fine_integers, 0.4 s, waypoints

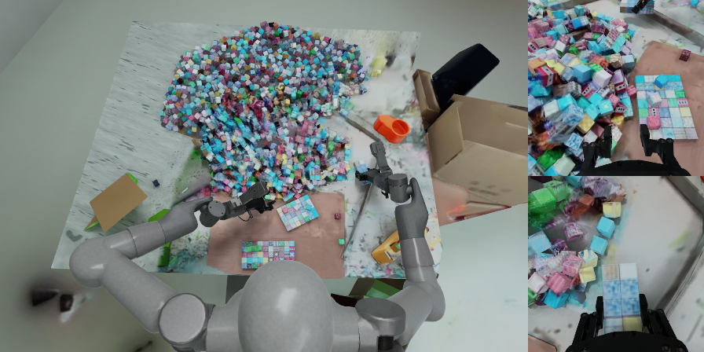R 550 -349 58, 54 16 -82, 29 -96 0, 40. L 410 36 125, 41 -71 -57, -87 -49 -1, 35. Camera 77 45 1252, 35 1 -94, 3 -100 0
55046,-34918,5783,-28911,-4240,-8959,3997,40951,3631,12506,21029,-12341,11014,3450

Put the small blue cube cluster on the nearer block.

44995,-24299,9897,-26281,-9902,-8279,0,40952,3642,12499,21036,-12339,11024,3474
